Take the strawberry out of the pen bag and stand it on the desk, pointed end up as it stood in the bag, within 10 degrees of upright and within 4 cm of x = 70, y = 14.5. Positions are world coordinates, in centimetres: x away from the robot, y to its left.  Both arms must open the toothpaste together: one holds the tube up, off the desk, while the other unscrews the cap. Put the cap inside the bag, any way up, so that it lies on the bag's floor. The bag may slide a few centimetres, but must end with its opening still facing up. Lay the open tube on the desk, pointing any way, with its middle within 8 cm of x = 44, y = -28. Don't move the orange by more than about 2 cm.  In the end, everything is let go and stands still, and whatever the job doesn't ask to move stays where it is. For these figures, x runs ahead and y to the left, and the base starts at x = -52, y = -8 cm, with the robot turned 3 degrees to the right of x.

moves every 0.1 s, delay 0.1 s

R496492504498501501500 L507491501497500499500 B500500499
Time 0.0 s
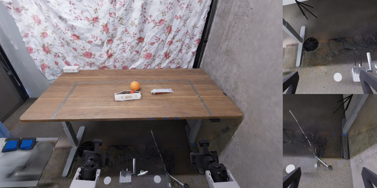C536 R578690364507560580599487501089e569662213 L435690367491560579599516499089e443661216 E500536

R492486507495503502500 L516483502493501497500
R489478512495503503495 L521476504492501496500
R488474514496503503495 L523472507494502496500
R490477512495503503495 L525475506496502496500
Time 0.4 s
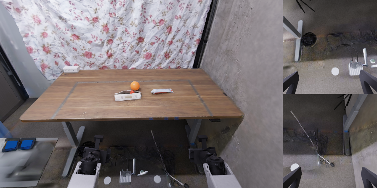C536 R576684367508565576600490498086e566661217 L438685367493567574599514497089e443661219 E500536

R494488506497502501500 L516486503495501497500
R492486507496502501500 L513488499495500497500
R496491502497502501500 L511490499494500498500
R493487504495502502500e500496511 L515482501492501498500e379466531
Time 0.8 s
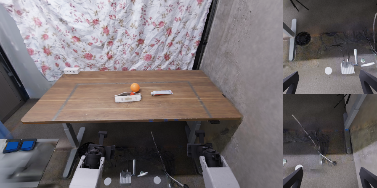C536 R573684370509568573600493495083e563662223 L444684368498570571600508495089e443662223 E500536

R493481508499501502500e524504513 L516477502490502498500e359463546
R496484508497501500500e587500521 L506480501491501500500e364467545
R500487508496502499495 L508475498488501500500e373458552
R504488507492504499495e592481535 L511470494484501499500e382449557
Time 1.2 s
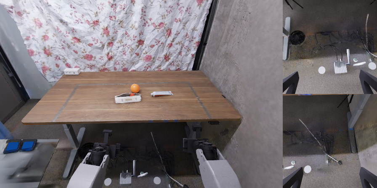C536 R568677373506569572600498493082e570660229 L451682370502572570600504494089e429658227 E500536

R499482509491504500495e578477541 L516468491482501499500e397446560
R495474513491504501500e562476546 L518467489481500499500e414447561
R496470514492505502500e545478545 L517467487482499500493e432453557
R495471513493505503500e524474537 L517467487483498501493e452452550
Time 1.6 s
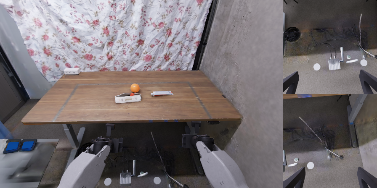C536 R566673375507575566599501489077e588655237 L457674371505577564600499493088e412650238 E500536

R493473512494504505500e507472526 L520468487485498501490e481462532
R492475510496503506500 L521470489490500500494e500467519
R494484504498502504500 L515477496494499501500
R491489500498503505500 L515482498498499500494
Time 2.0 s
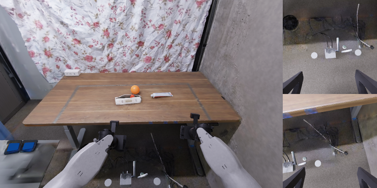C536 R563668380504579561598508484077e592651247 L463669368505585553600498495076e405644248 E500536

R495494498498502503500e512465500 L509492495497498501494
R498497497e518462500 L508496494495498502500
R499493498498501501500 L511493494496499501500
R508489502499503501500 L508491496496498502500
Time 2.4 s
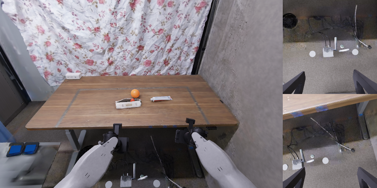C536 R558677380500581559598513483077e593651247 L466676367503586551600498497070e411647247 E500536

R497485501499502505495 L514487494498499500494
R493490498499501504495e505466500 L512490495496498501494
R490490498499502505500e504467500 L513488494497498500500
R497494497498501502500 L510491495496498501500
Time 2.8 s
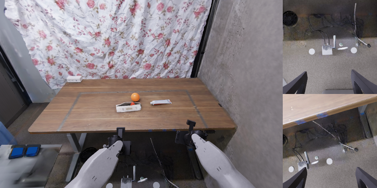C536 R556683381496581559596519479072e593651247 L469682366502587549600498499064e417650245 E500536

R499488500499503505500 L516488493495498501494
R492485499499503508500 L517485493497498500494
R493489497499502506500 L516487493495498501500
R490491496499502506500 L518488492496499500494
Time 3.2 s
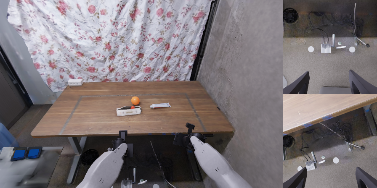C536 R554688382492580560593528476072e592651247 L473688365501588547600497503058e425653243 E500536

R496497494498502503500 L510490495495498502494
R492494494498502506500e497469496 L513487495497498501500
R495494496499502504500e499468497 L512489494495498501500
R497494496499501503500 L509493495496499501500
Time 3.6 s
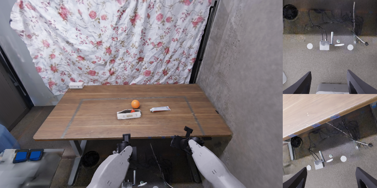C536 R551695382486579560590535474072e590652246 L477695364499590544600498505052e431656242 E500536

R499496496499501502500 L504497497497500501500
R496497497499501503500 L501499498
R494499496499501504500 L500501498
R493499495499501504500 L500501498
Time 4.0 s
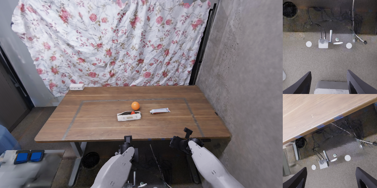C536 R549696382484579560588539472072e590652246 L478698363500591542600498506052e434656242 E500536

R497501495
R500503496
R501504496
R501504496
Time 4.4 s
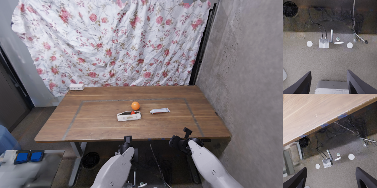C536 R548695382482578560586542472072e588653246 L478698363499591542600499506052e434656242 E500536

R501503497
R500502498
R501500500
hold
